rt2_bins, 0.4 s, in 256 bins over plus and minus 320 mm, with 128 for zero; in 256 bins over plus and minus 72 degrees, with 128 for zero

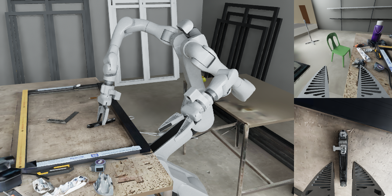R 357 -111 26, 24 10 -97, -40 92 0, 57. L 100 584 258, 81 36 -47, 41 -91 0, 93. Base. Camera 397 1692 832, -17 -92 -34, -98 18 0

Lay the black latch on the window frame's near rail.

0 128 128 126 128 128 128 223 128 128 128 128 128 128 53 128 128 128
